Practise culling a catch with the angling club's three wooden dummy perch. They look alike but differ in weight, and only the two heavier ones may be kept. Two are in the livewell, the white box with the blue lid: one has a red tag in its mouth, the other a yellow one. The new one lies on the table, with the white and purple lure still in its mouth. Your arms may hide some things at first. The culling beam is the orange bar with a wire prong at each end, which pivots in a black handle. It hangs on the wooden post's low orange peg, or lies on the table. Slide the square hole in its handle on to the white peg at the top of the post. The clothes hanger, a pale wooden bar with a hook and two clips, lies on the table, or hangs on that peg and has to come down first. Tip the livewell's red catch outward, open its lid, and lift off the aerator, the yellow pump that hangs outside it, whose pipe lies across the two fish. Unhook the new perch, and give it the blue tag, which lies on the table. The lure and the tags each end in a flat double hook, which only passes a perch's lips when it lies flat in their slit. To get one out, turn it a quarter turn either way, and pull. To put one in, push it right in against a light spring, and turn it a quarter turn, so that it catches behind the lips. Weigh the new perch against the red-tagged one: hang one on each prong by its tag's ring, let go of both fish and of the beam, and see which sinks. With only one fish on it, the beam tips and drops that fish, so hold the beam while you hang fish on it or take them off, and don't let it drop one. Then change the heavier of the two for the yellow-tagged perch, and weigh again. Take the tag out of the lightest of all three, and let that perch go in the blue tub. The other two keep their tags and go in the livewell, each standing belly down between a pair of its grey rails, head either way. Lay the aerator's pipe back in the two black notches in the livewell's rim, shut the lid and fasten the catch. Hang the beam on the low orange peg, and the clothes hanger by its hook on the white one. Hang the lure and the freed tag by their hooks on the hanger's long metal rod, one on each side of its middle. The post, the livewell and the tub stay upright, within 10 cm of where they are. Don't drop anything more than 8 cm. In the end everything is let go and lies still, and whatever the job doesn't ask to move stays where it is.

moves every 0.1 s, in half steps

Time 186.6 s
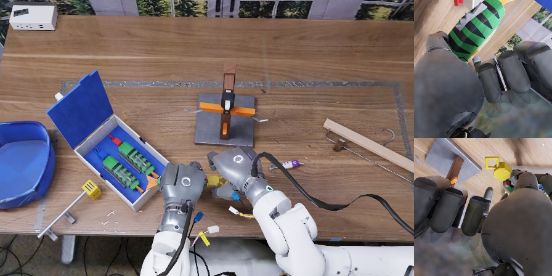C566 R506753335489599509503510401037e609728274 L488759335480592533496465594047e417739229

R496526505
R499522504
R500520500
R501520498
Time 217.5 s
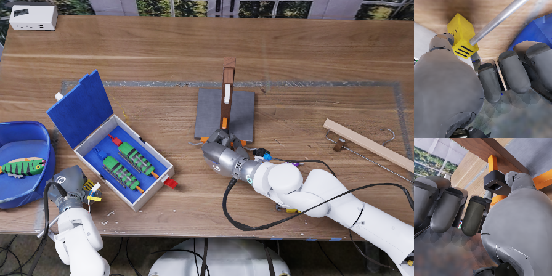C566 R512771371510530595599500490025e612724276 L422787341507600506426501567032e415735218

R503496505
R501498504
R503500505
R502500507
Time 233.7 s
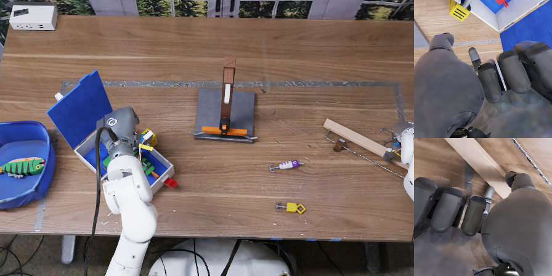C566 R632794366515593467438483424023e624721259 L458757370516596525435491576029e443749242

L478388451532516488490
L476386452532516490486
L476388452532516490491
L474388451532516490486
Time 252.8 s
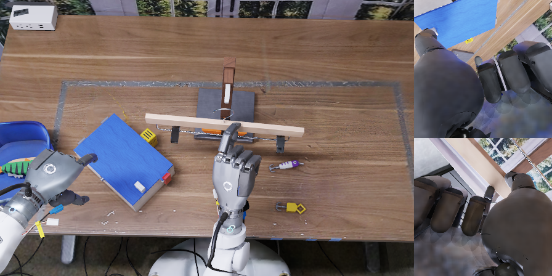C566 R517727354539506592486599499023e553749231 L430744332504597525515474595078e402715204

R503494503
R503496503
R503496503
R503494503
R504494501
R504494501
R507496521498500499490
R509498536492498498490
R509492529
R510488524
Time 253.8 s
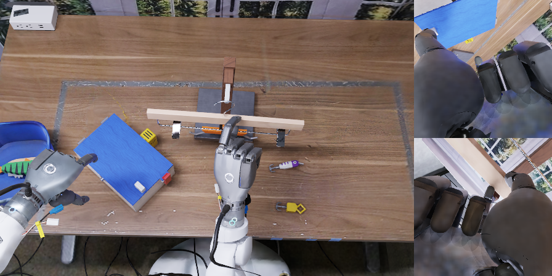C566 R517727359538510592486599495023e554749233 L430744332504597525515474595078e402715204

R505492526
R507494527
R504492522
R505492518
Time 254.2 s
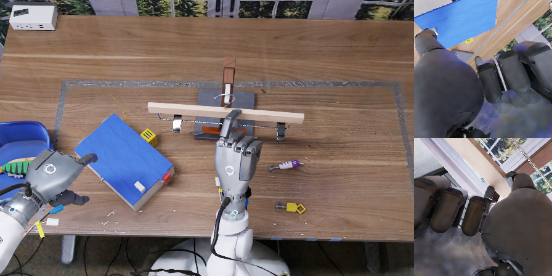C566 R518727363538510592486599495023e554749236 L430744332504597525515474595078e402715204

R504498516
R505504514
R505506512
R506506510
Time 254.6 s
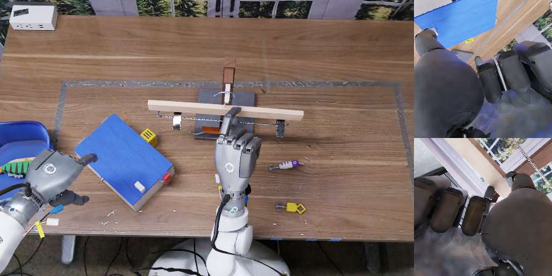C566 R518728365538509592487599496023e553749238 L430744332504597525515474595078e402715204

R506504508
R507504506
R505504505
R505504505
R505504505
R505504505
R505504505
R505504504
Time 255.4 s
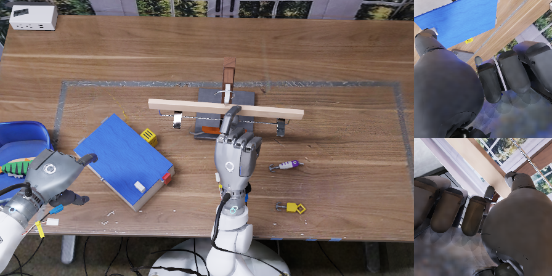C566 R518728365538508592487599496023e553749239 L430744332504597525515474595078e402715204

R503504503
R504504501
R504504501
R502504501
R502504501
R502504501
R502504501
R502504501
R502504501
R502504501
hold
R502502501499500502526
R502502501499500502526
R502502501500500500520
R495490496
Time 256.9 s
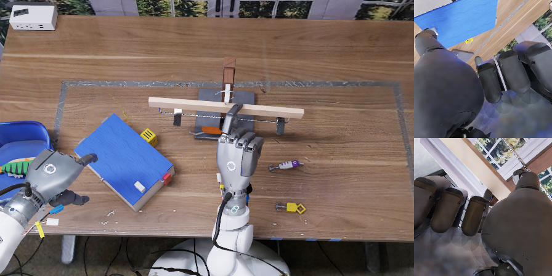C566 R519730366538510592486599495044e553749239 L430744332504597525515474595078e402715204

R494488498
R496486499
R497486497
R485484471
R474480443
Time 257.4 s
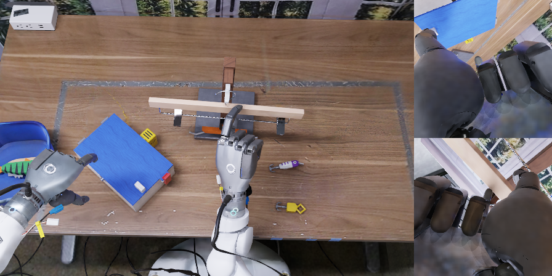C566 R518730363539510592487599495044e554749237 L430744332504597525515474595078e402715204

R474482449
R502478453502488501500
R529472446502480499500
R527476455502486499500
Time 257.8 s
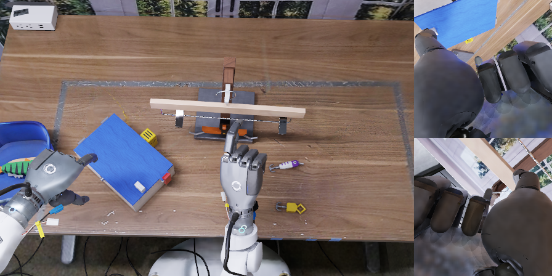C566 R519728354531511594488599493044e564749227 L430744332504597525515474595078e402715204

R535476470502484499500
R552474475501474498500
R566474472501476498500
R557488468493480502500
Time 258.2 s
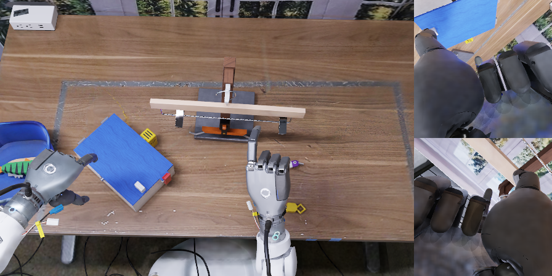C566 R530727350516514598489599488044e583747220 L430744332504597525515474595078e402715204

R549510464484484504500
R542516466484488504500
R527530468480494505500
R517544467473500507500
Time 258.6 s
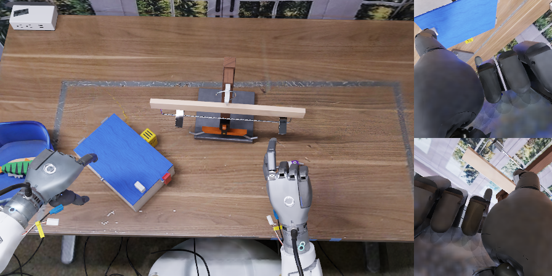C566 R538735344510530595487595472044e596741212 L430744332504597525515474595078e402715204

R507534473479502507500
R505534474479502507500
R507546475475504510500
R504534476479502507500
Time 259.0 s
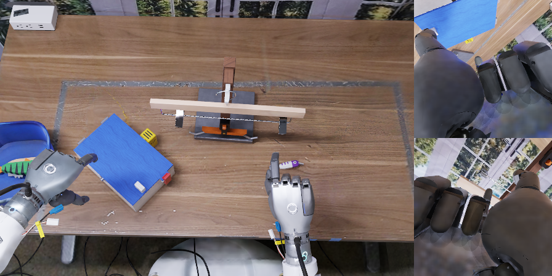C566 R540746339510547588481587455044e597738206 L430744332504597525515474595078e402715204

R506534477478500506500
R511542476471500509500
R509526484479500507500
R510520486479498507500
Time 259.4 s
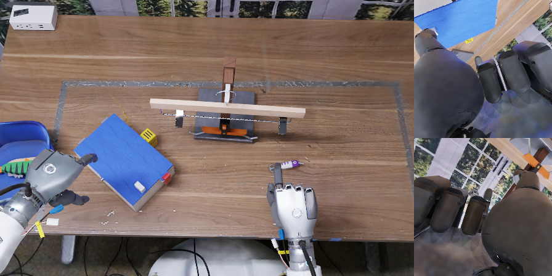C566 R543755336508564577477576439044e601734202 L430744332504597525515474595078e402715204

R517530484471496507500
R523534484467494508500
R525528486467492508500
R528522489467490508500
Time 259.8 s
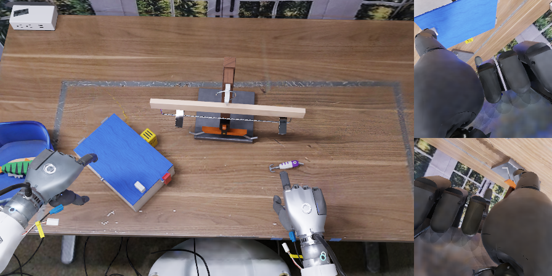C566 R547766332500582557477555420044e610727202 L430744332504597525515474595078e402715204

R529518493469488508500
R530514496469488506500
R532512498470488504500
R532512498469486506500
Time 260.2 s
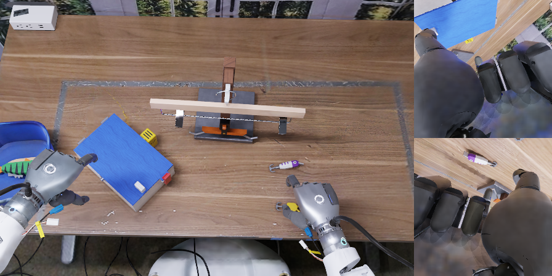C566 R553773329491594533482531407044e622718207 L430744332504597525515474595078e402715204

R535514501469486506500
R538516504470486504500
R538518504470488504500
R525506507485494502500
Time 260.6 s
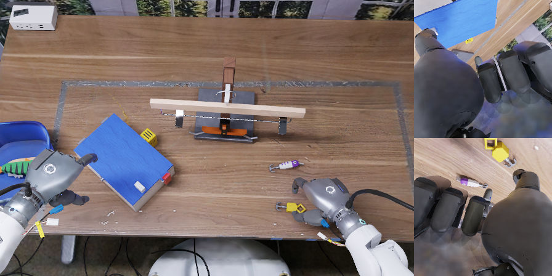C566 R559778328484598509489507401044e628712212 L430744332504597525515474595078e402715204

R513506512496496499500
R497518503498496501500
R499522504496498501500
R495518503498498501500
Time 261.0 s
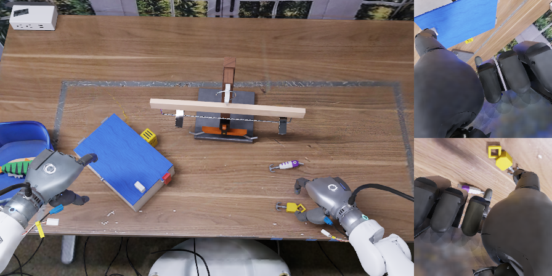C566 R561783328484599504491503400044e629712215 L430744332504597525515474595078e402715204

R495512505499496502500
R495510503498496501500
R497508503
R495508503
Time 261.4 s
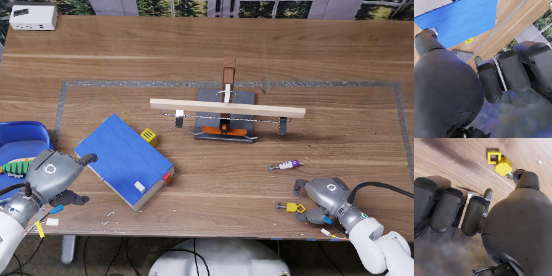C566 R561786328483598502492500400044e629713216 L430744332504597525515474595078e402715204

R495510503500498500500
R495504503e503498511
R495498505
R495494503
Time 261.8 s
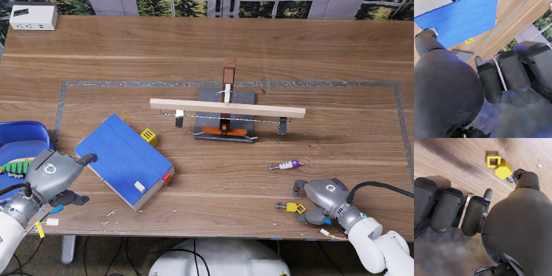C566 R561787328483599501492499400044e630713217 L430744332504597525515474595078e402715204

R495494503
R495494503
R495494503
R493494502
R495494503
R495494503
R493494502
R493494502
R495494503
R495494503
R493494502
R493510502503502505500
R491524504504504509500
R491530502502504509500
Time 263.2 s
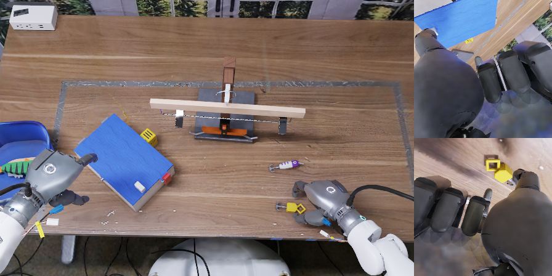C566 R561791328479598502490500400044e629714217 L430744332504597525515474595078e402715204

R491520502502504507500
R491512504
R491510504
R491508504
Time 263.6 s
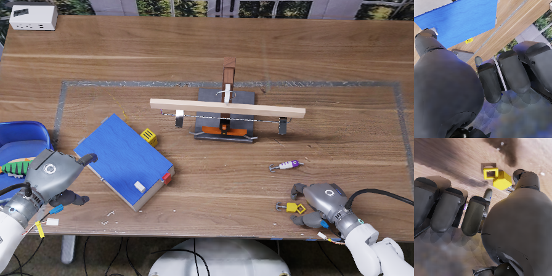C566 R560795328477597502488499401044e627716217 L430744332504597525515474595078e402715204

R491508504
R491508504
R491504504
R491500504
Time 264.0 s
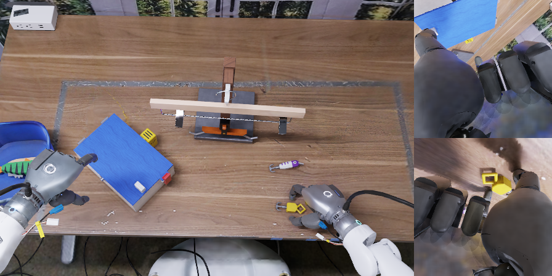C566 R560797328477597502488499401044e627717217 L430744332504597525515474595078e402715204

R493498504504498501460
R493498504504498501460
R500500500500500500482
R500500500500500500483
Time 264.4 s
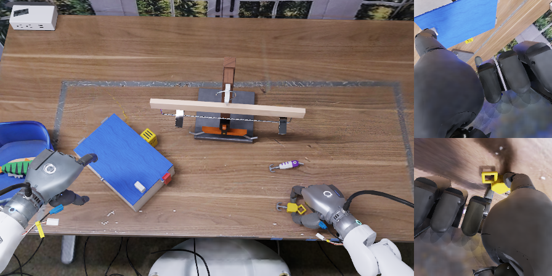C566 R560797328476597502488499401020e627717217 L430744332504597525515474595078e402715204

R501500498500500500483
R498500499502500499483
hold
hold
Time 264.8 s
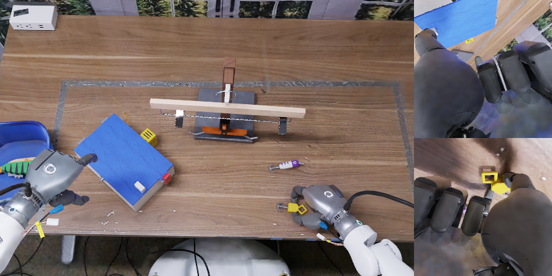C566 R560797328476597502488499401020e627717217 L430744332504597525515474595078e402715204

R496500499
R496500499
R496500499
hold
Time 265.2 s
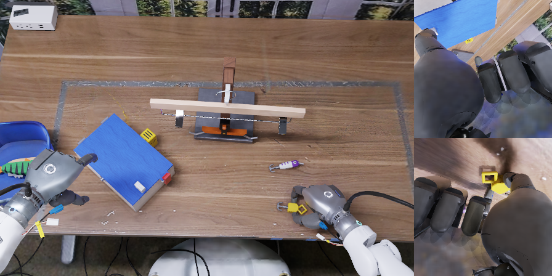C566 R560797328477597503488500401020e627717216 L430744332504597525515474595078e402715204

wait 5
R498460501499500502490
R496420501
R474406518508504515490
R453418527515506529490
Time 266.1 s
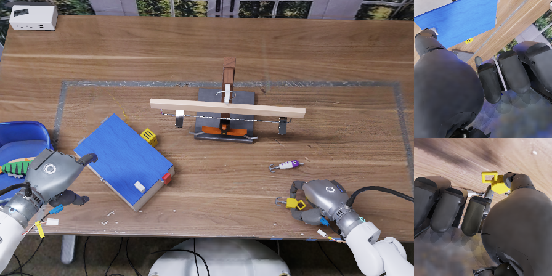C566 R556784329470595504487500401020e627716214 L430744332504597525515474595078e402715204

R443442526515508535490
R445452528514510533490
R466474520509506521490
R461472520511506522490
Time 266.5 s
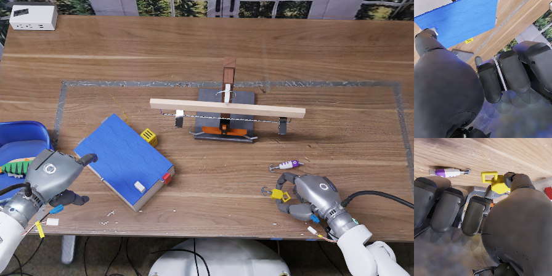C566 R546777332452587514481505402020e622722212 L430744332504597525515474595078e402715204

R453464527513508528490
R462472519508504523490
R465474522508506523490
R453464527513510528490
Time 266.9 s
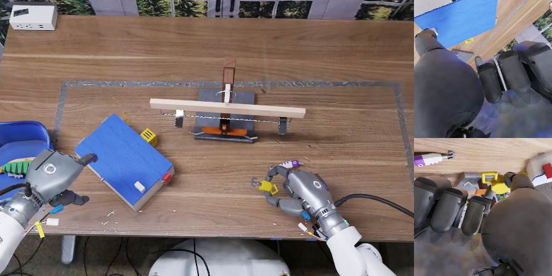C566 R537772336438576521476508403020e616727212 L430744332504597525515474595078e402715204

R462472519511506522490
R462474519508506523490
R455466527512508530490
R462472519509506521490
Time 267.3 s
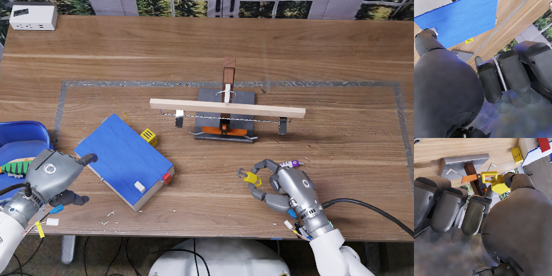C566 R528766339427562529470509405020e609734212 L430744332504597525515474595078e402715204

R466476520509506521490
R454464525513508528490
R464474519509506521490
R463474521508506523490
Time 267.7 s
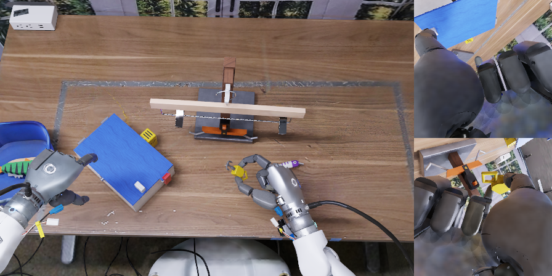C566 R520762342420548535465509407020e601739214 L430744332504597525515474595078e402715204

R455466527512508530490
R464476519509506521490
R464476519509506521490
R456466525513510528490
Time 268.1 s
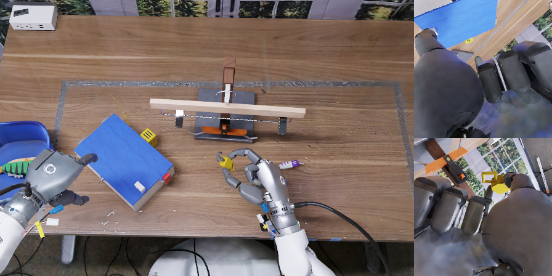C566 R512756346414530542458509409020e592744218 L430744332504597525515474595078e402715204

R464474519509506521490
R463476521509506521490
R457466528513508528490
R462476519509504521490
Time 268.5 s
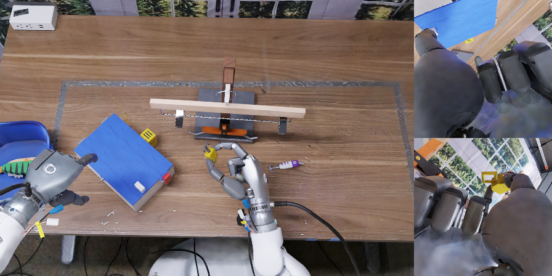C566 R503751349412512547454507412020e580749224 L430744332504597525515474595078e402715204

R466478520507506521490
R467474522510508524490
R459474520511506522490
R486486529505504514490
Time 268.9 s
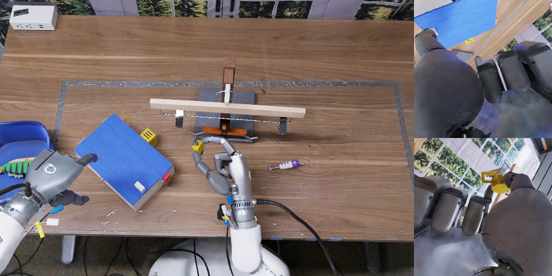C566 R495747352414497550450505414020e572750231 L430744332504597525515474595078e402715204

R504490532502502507490
R514492533503504505490
R513492528503504505490
R512494524503504505490
